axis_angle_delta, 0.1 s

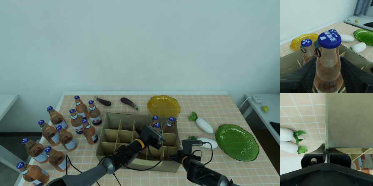R 270 -159 148, 63 -4 -77, 6 100 0, 4. L 348 -34 226, 69 -63 -36, -68 -74 -1, 43. Camera -51 59 905, 70 -1 -71, -1 -100 1

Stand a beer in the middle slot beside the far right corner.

right position: 0.0 0.0 0.0; rotation: 0.94 -0.15 -0.30 0.1; gripper: 0.0
left position: 0.1 0.0 -4.0; rotation: 0.20 0.80 0.57 0.7; gripper: 0.0
